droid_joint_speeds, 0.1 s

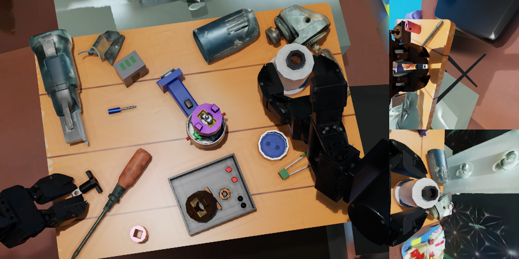R joints -25 -42 65 -96 -56 3 -35, 514 -121 63, 84 22 -49, 25 -97 0, 65. L joints -36 82 -95 -116 -135 -6 -3, 256 248 14, 35 -48 -81, 80 59 0, 12. Camera 192 28 1016, 19 1 -98, 7 -100 0

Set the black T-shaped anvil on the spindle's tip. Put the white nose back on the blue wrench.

[-0.08, -0.21, -0.04, -0.38, -0.15, 0.22, -0.12, 0.37, -0.11, 0.26, 0.08, -0.43, 0.12, -0.26, -0.02, 1.00]
